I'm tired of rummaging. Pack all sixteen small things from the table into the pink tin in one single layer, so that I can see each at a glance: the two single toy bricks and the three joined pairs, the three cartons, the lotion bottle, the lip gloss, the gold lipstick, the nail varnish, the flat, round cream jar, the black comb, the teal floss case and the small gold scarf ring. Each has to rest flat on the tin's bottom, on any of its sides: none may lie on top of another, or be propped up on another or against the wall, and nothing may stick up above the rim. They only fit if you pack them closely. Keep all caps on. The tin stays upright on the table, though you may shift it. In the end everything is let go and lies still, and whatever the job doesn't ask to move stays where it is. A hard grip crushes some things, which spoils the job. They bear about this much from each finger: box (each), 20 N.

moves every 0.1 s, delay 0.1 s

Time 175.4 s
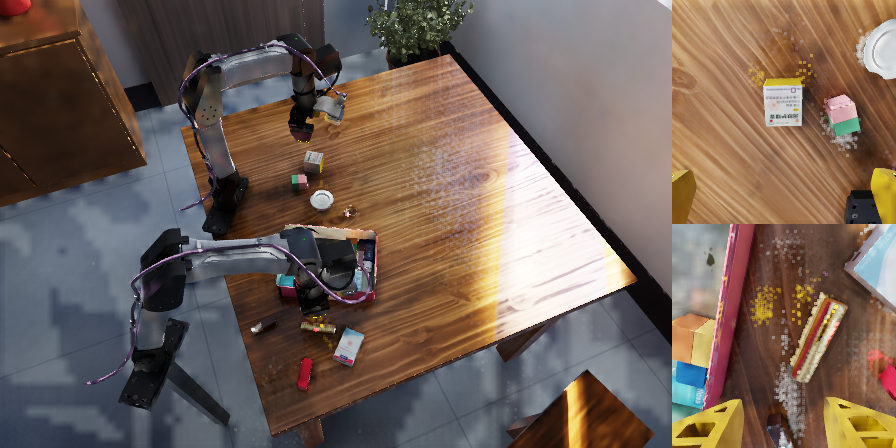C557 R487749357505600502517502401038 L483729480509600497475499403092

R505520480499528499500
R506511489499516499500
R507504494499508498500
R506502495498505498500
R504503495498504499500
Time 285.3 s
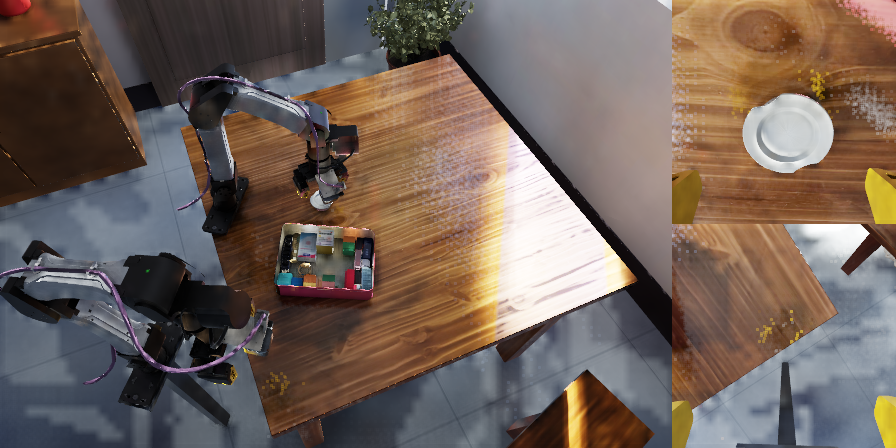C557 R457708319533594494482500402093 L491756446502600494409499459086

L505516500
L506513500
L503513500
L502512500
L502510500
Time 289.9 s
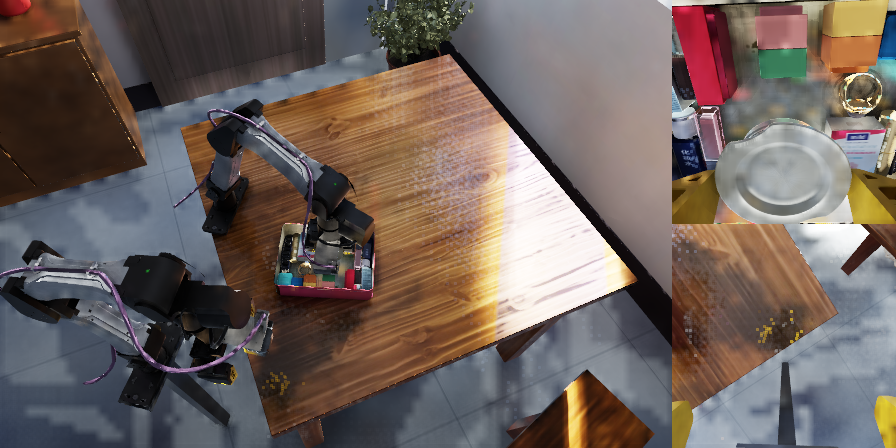C557 R457708319533594494482500402093 L497748393498600502400498509065

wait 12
L501505500498500500500
L504510499496499499500
L505517499495499499500
L505524498493499498500
L506529497492500498500
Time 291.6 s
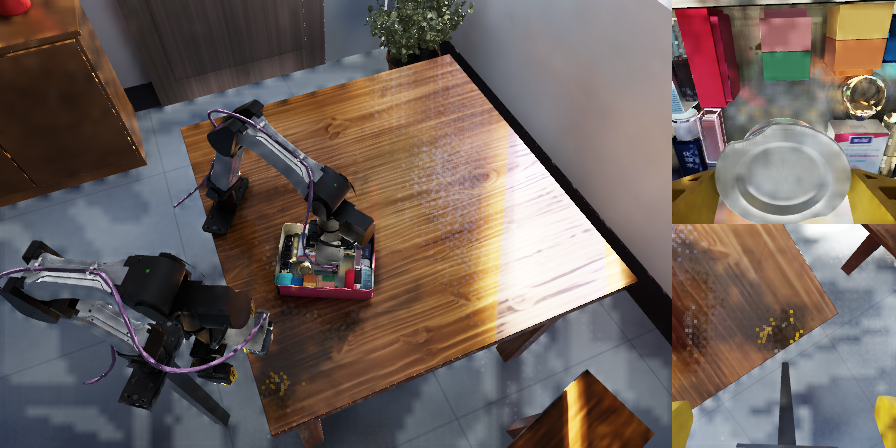C557 R457708319533594494482500402093 L497750393499600502400499508065

L507529495490500498500
L509523494490500498500
L508521493490500498500
L507519494491501499500
L504519496492501499500
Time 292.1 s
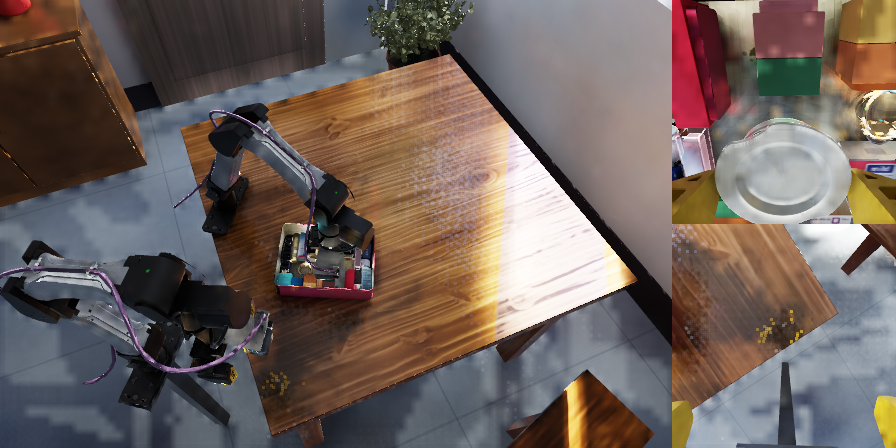C557 R457708319533594494482500402093 L498757393499600498400499507065

L504517496492501500500
L503515497493501500500
L502513498493501500500
L500513499494501501500
L498513501495501501500
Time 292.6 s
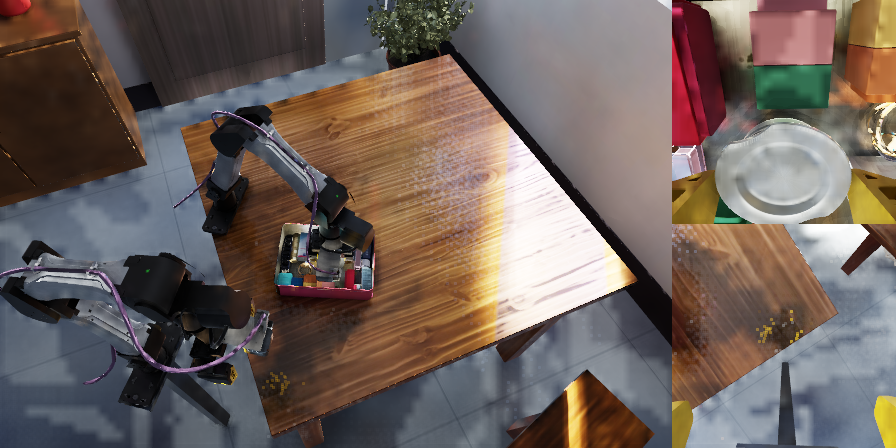C557 R457708319533594494482500402093 L498761393499600495400499508065

L500510499495500501500
L500509499495500501500
L501507498495500500500
L502507498495500500500
L502507498495500500500
L501507498495500500500
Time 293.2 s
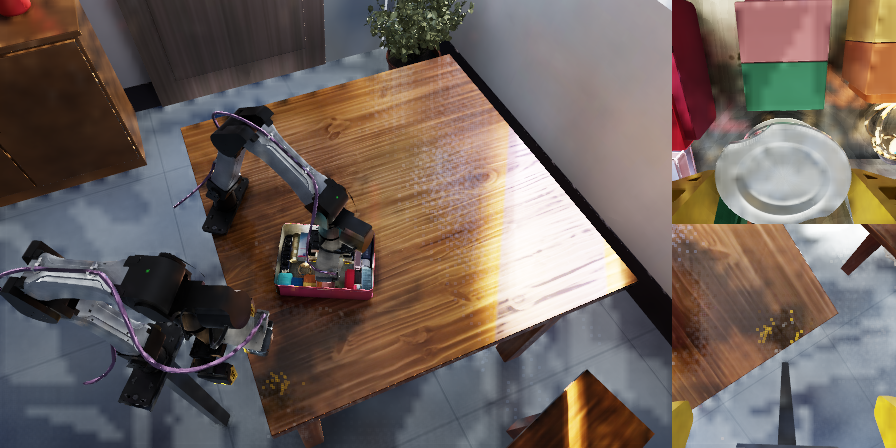C557 R457708319533594494482500402093 L497763394498600495400498508065

L501506499496501500500
L501503498497501500500
L501500498
L501500498
hold
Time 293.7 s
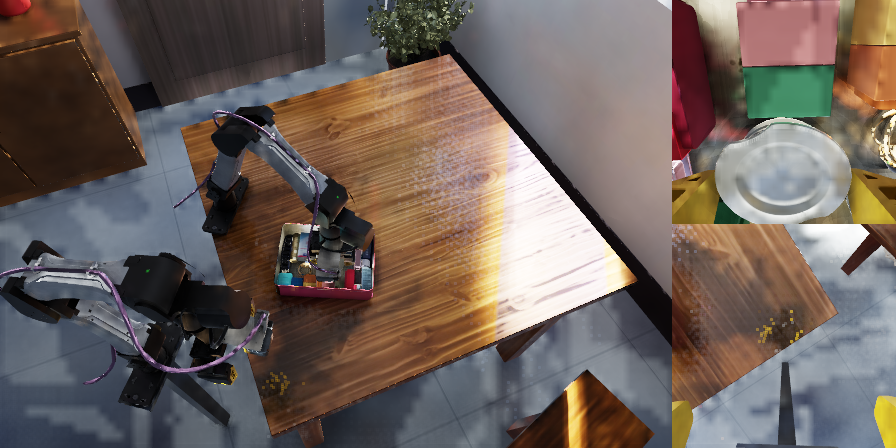C557 R457708319533594494482500402093 L498764393498600491400499508065

hold
hold
hold
L499500501500500500514
L499500501500500500509
L499500501500500500505
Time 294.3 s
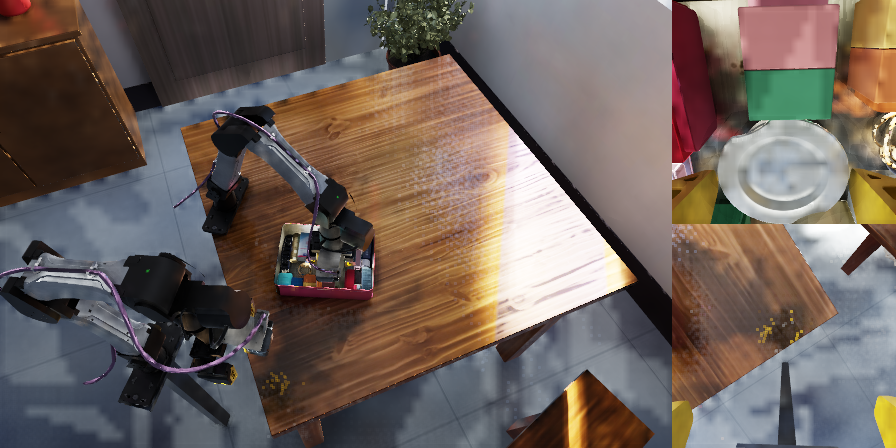C557 R457708319533594494482500402093 L498765393498600491400499508071

hold
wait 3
L497492502501500501500
L494485504502500503500
L492464504502500504500
L490444504501500504500
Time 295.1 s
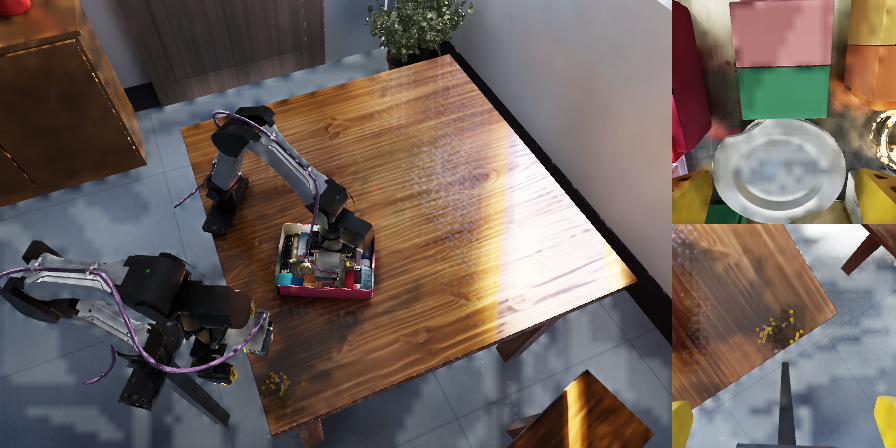C557 R457708319533594494482500402093 L497764394496600492400497508074

L489432502494500502500
L484429502487500502500
L471425508479500504519
L463422510473500505519
L458420512471501505511
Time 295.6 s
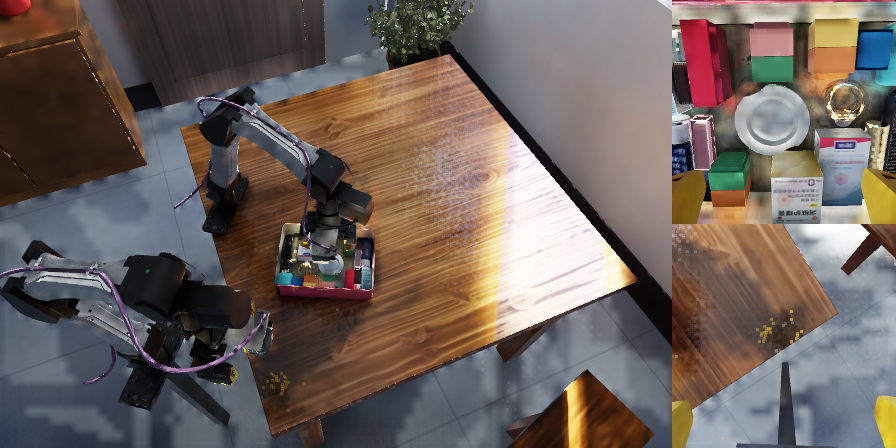C557 R457708319533594494482500402093 L495744395496598479400497507087

L455423512471502505500
L462444510478503504500
L473461507485504502500
L482476502492504502500
L486484499495503501500
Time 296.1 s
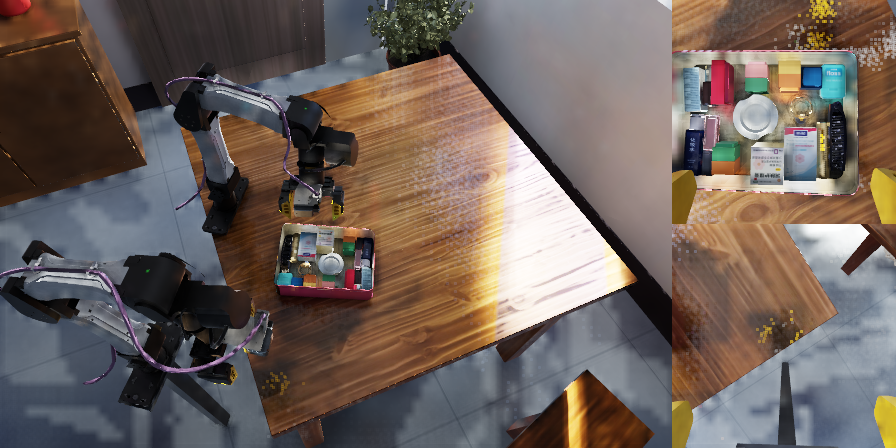C557 R457708319533594494482500402093 L486723401497588453400499506092

L489486498497502501500
L491486498497501500500
L491486498
L492487499
L493487499
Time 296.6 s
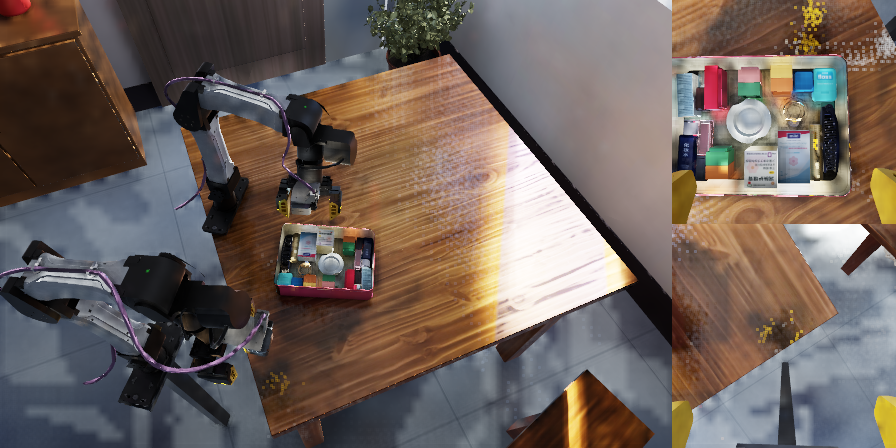C557 R457708319533594494482500402093 L485722401494587451400498508092

L496490499
L498494499
hold
hold
hold
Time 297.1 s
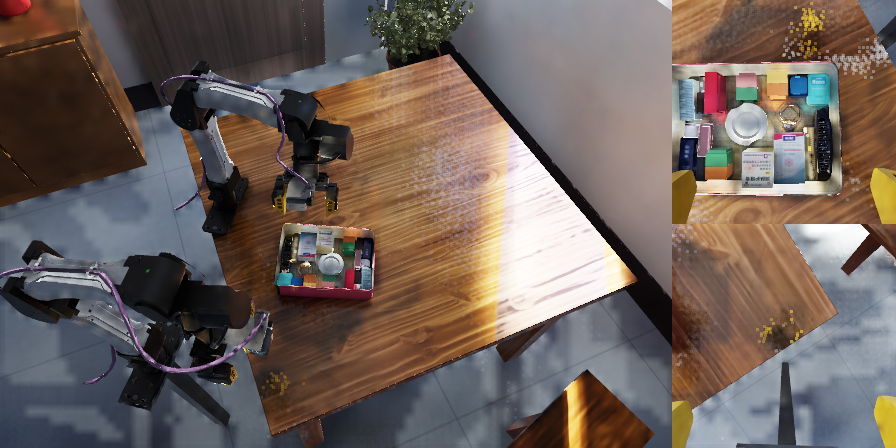C557 R457708319533594494482500402093 L483719401495586449400499508092

hold
hold
hold
hold
hold
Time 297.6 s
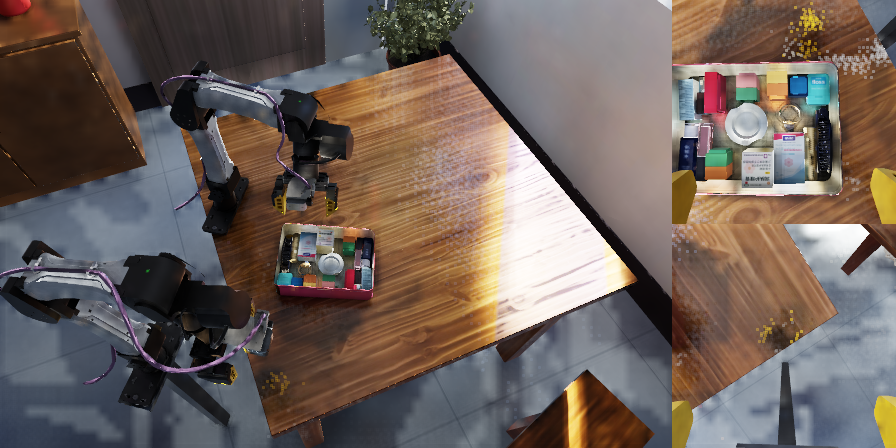C557 R457708319533594494482500402093 L483719401495586449400499508092

hold
hold
hold
hold
hold
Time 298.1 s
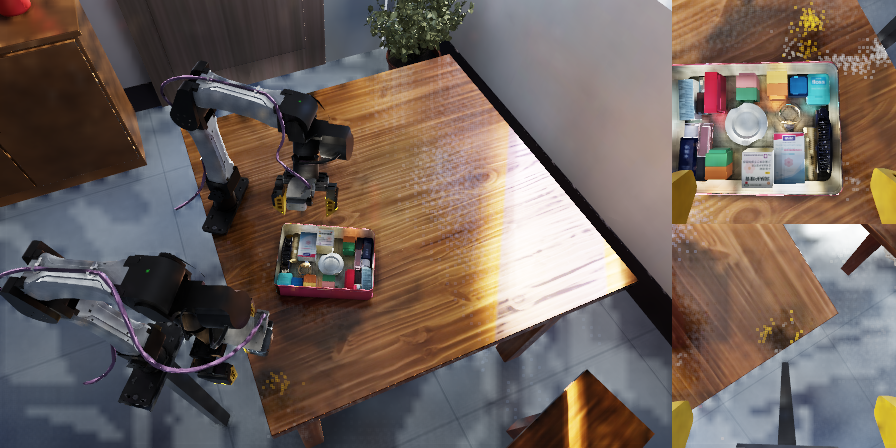C557 R457708319533594494482500402093 L483719401495586449400499508092

hold
hold
hold
hold
hold
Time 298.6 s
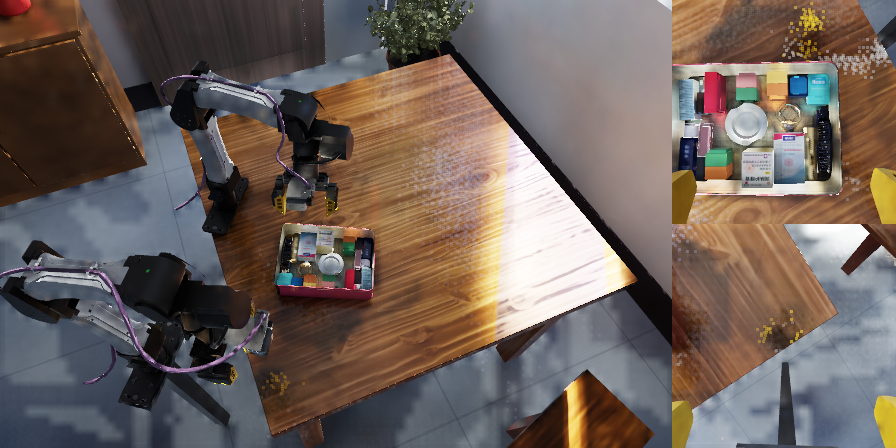C557 R457708319533594494482500402093 L483719401495586449400499508092

done
